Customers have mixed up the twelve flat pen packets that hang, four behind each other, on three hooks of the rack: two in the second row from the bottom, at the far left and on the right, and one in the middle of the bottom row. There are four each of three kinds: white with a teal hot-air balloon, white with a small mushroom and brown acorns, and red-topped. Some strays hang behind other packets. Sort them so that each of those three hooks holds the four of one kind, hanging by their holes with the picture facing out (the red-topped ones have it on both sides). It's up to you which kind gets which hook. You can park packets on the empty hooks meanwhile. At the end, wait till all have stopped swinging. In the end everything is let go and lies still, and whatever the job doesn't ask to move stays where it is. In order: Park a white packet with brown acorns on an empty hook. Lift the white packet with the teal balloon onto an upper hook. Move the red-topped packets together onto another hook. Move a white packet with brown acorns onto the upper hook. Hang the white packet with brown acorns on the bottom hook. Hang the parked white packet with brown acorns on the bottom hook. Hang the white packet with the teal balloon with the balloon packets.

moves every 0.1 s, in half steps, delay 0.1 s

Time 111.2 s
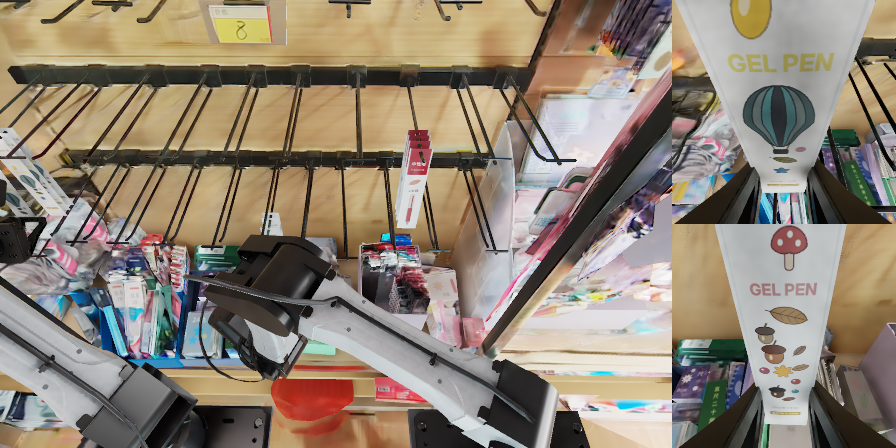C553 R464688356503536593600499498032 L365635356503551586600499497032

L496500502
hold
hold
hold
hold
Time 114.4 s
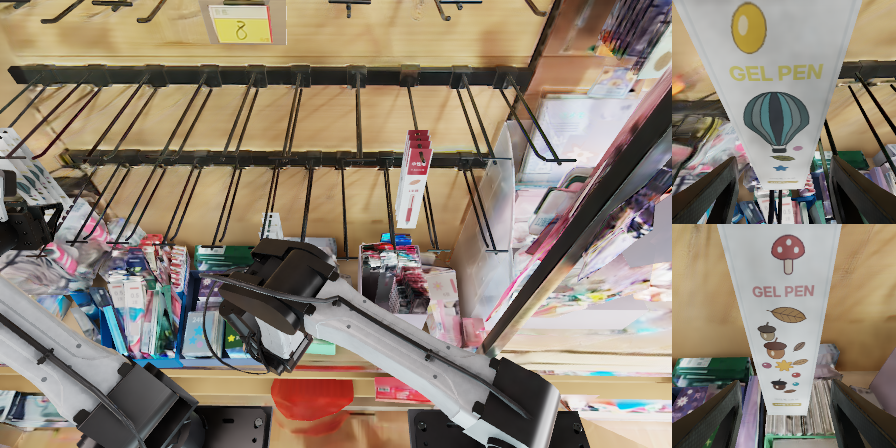C553 R464689363502527596600501498061 L365636365503541591600501497061

R503492431506500497500 L495484432518498496500
R506494439504502496500 L498484442516498494500
R507490449504504498500 L503482451514500495500
R508488459506506499500 L506482459514502495500
R506484463506504501500 L504484461512500495500
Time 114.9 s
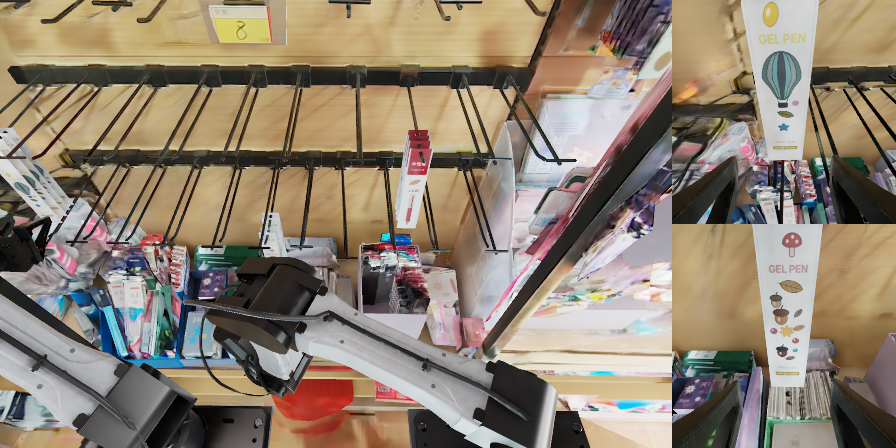C553 R463688353501524597600499499061 L364634355502530595600501497061

R503484466506504501500 L502488464510500495500
R505488469 L503492468508498495500
R503488472 L503494470508498495500
R503488472 L501496470505498493500
R503486472504502502500 L501500468505498491500
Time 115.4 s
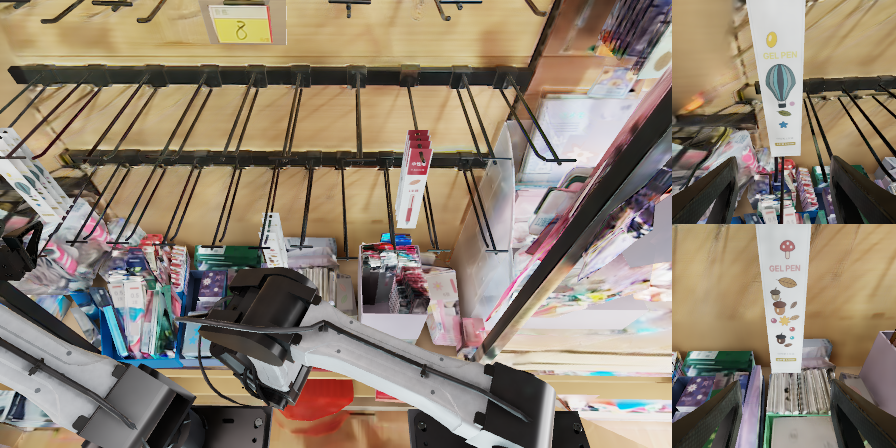C553 R464687349502521598600499498061 L365631351503523597600503497061

R500484476 L501502472503498494500
R500484482 L502506476501498494500
R501488488 L502508482499496494500
R501488490 L502510484499496494500
R499488490 L501510486497496494500
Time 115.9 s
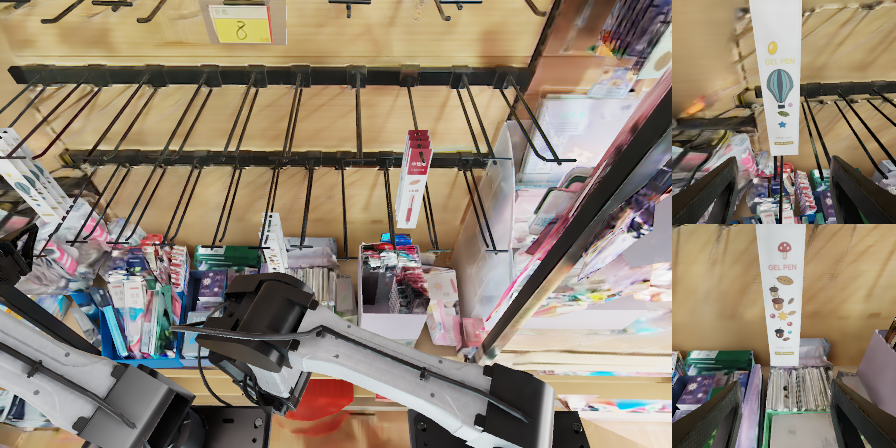C553 R464687347502520598600499498061 L365629349504520598600502496061

R499488490 L499510486497496494500
R497486492 L499510486497496494500
R494486497 L499510488498496496500
R492486501 L501508492
R490486503 L500504496
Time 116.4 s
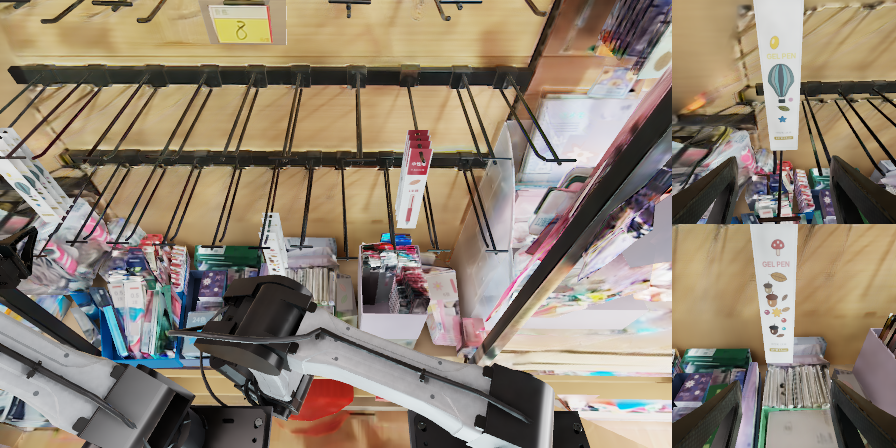C553 R465687345503520598600498497061 L365630348503520598600500497061

R492490503
R496496500
hold
hold
hold
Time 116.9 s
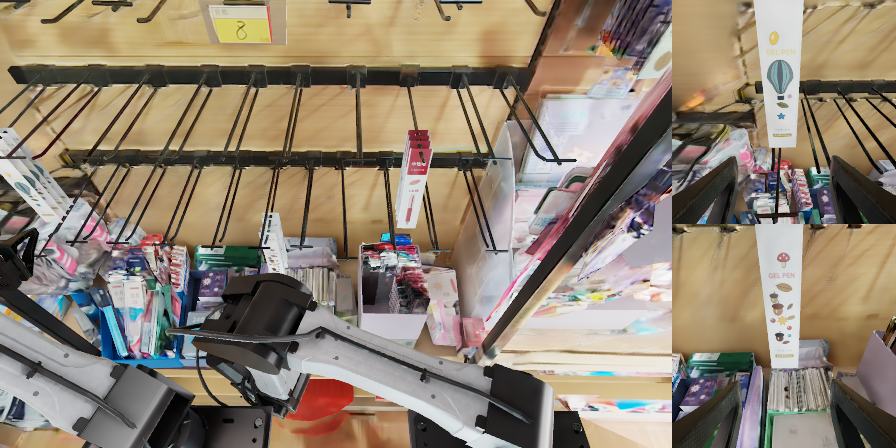C553 R464685345503519598600500497061 L365630347503520598600499497061

hold
hold
hold
hold
hold
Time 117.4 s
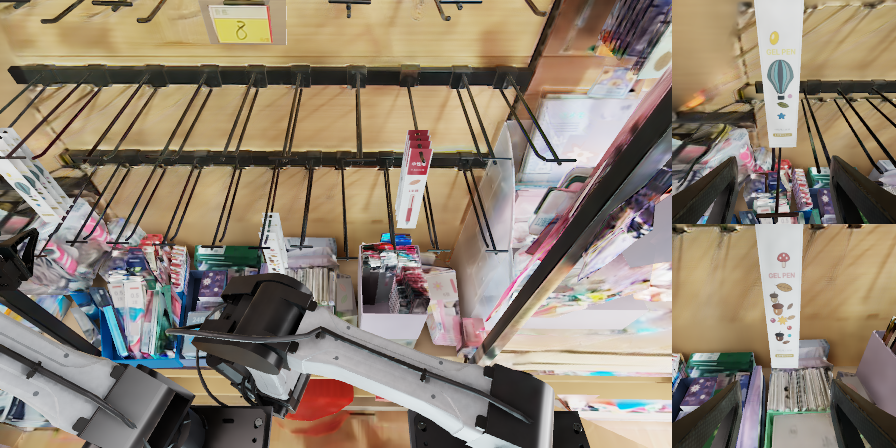C553 R464685345503519598600500497061 L365631347503521598600499497061

hold
hold
hold
hold
hold
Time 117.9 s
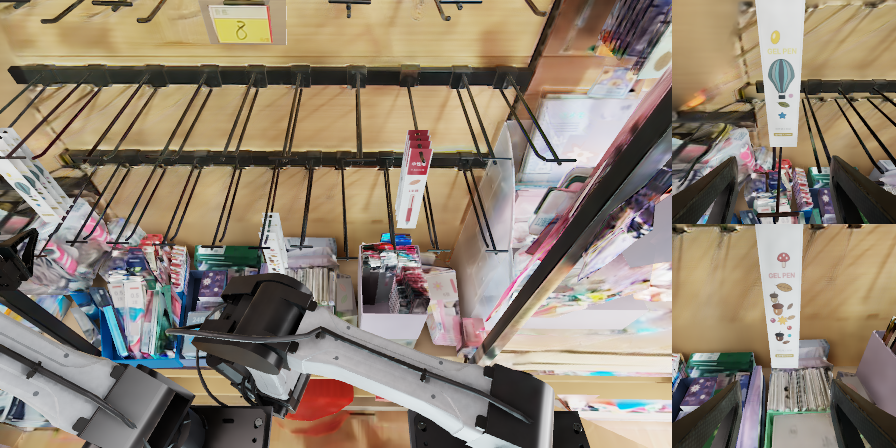C553 R464685345503519598600500497061 L365631347502521598600499498061

hold
hold
hold
hold
hold
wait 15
done
